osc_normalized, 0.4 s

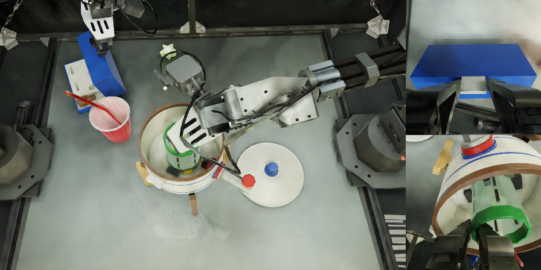R -22 -4 209, 35 29 -89, -60 80 2, 4. L 270 243 127, -5 13 -99, -93 -36 0, 32. Camera -317 -14 778, 44 -1 -90, -3 -100 0

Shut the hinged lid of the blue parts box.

[-0.029, -0.027, -0.002, 0.006, -0.002, -0.295, 1.00, -0.084, 0.232, -0.001, -0.402, -0.157, -0.004, -0.13]
